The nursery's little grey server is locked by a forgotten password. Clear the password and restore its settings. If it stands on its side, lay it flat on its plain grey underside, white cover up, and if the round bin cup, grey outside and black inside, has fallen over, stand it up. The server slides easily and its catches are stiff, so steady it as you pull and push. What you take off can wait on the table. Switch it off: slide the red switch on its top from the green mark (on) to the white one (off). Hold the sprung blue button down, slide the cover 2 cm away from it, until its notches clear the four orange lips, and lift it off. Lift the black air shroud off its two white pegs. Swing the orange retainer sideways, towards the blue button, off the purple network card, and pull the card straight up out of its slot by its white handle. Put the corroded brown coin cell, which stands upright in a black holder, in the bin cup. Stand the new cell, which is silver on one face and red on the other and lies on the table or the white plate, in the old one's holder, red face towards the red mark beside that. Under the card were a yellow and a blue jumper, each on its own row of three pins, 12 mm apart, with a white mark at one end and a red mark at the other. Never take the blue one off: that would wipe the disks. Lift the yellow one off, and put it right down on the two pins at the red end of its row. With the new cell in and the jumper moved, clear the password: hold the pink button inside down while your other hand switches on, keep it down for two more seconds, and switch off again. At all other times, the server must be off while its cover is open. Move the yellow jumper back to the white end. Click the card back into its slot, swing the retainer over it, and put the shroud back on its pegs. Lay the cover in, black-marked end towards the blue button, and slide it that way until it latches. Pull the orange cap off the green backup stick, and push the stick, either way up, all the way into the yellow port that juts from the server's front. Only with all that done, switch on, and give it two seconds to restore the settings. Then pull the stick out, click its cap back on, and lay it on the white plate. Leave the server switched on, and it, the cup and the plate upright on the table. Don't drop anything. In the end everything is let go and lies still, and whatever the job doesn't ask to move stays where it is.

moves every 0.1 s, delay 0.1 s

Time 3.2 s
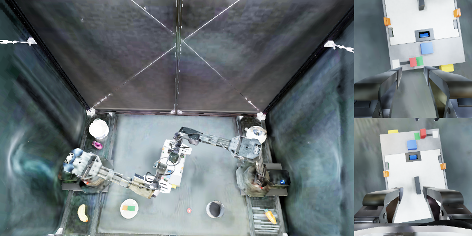C563 R501784330484593467595505468035 L483785301516589543405502531029

R496494500495492501500 L505493504506492498500
R497494501495493501500 L505492504506492498500
R497493500496494502500 L505492504506494497500
R497489500498496502500 L504491504504496497500
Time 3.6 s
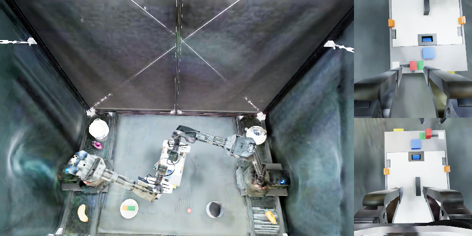C563 R501787331489591461597502477035 L484786302512586550403500523029

R496487499499498503500 L504490502502498497500
R496486499500499503500 L503489502
R497486499 L503490502
R497486499500500503500 L503490501
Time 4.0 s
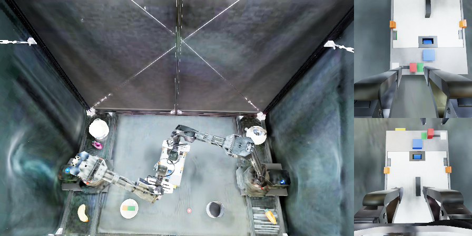C563 R501787331490591460598501478035 L484786302511585552402500521029

R497486499500500503500 L503491501
R497486499 L502493500
R498489500 L501495501
R498490500 L500497501
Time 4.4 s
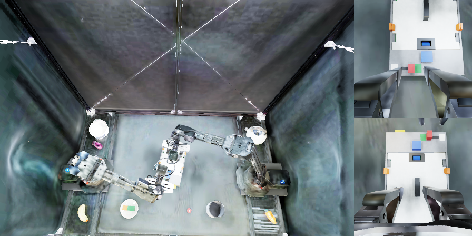C563 R500785330489591459598502479034 L485784302513584552402502521029

R499493500
R500496500
hold
hold
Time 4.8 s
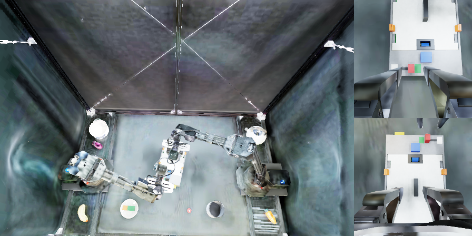C563 R500784330488591460598504479035 L485784302513584552402502521029

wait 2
R497512500497500501500 L499507500
R494521501495500501500 L499513500
R494528501494500501500 L498515501
R497528500495500499500 L497515501
